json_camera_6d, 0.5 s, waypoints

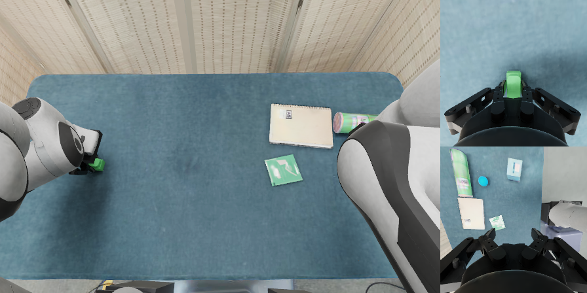R 270 58 567, -1 42 91, -6 90 -42, 85. L -413 52 881, 1 40 92, -10 91 -40, 34. Camera 850, 0 -40 -92
{"right": {"position": [0.270, 0.058, 0.567], "rotation": [0.998, 0.056, -0.018, -0.059, 0.904, -0.424], "gripper": 0.085}, "left": {"position": [-0.413, 0.052, 0.881], "rotation": [0.995, 0.092, -0.046, -0.102, 0.911, -0.400], "gripper": 0.034}}

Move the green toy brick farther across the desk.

{"right": {"position": [0.270, 0.058, 0.567], "rotation": [0.998, 0.056, -0.018, -0.059, 0.904, -0.424], "gripper": 0.085}, "left": {"position": [-0.413, 0.046, 0.867], "rotation": [0.995, 0.091, -0.046, -0.102, 0.911, -0.400], "gripper": 0.000}}
